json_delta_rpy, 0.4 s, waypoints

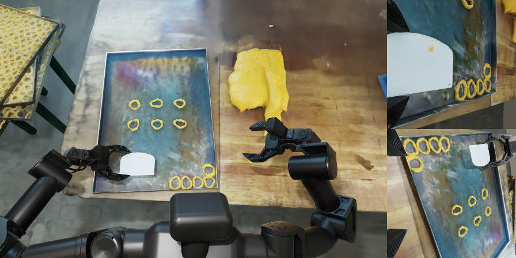R 381 -178 202, 18 68 -71, 97 -25 1, 103. L 305 280 56, 8 -74 -67, -100 -9 -2, 95. Camera 37 13 1165, 37 1 -93, 5 -100 1

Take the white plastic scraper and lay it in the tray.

{"right": {"position": {"x": -1.5, "y": 0.7, "z": -0.5}, "rotation": {"roll": -0.3, "pitch": 0.3, "yaw": 0.2}}, "left": {"position": {"x": -13.1, "y": 33.4, "z": -33.4}, "rotation": {"roll": 0.1, "pitch": 0.6, "yaw": 0.6}, "grip": 0.80}}
